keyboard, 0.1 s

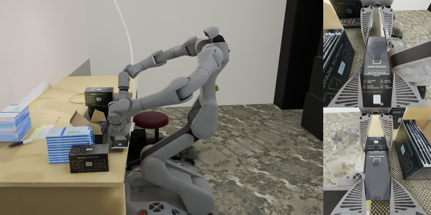R -239 778 1748, 1 80 -59, -100 0 -1, 69. L -234 783 1618, -3 76 65, 100 0 5, 84. Base. Camera 823, 0 34 94, 100 0 0

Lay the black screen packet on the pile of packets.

R> f1 s3 x5 L> x5
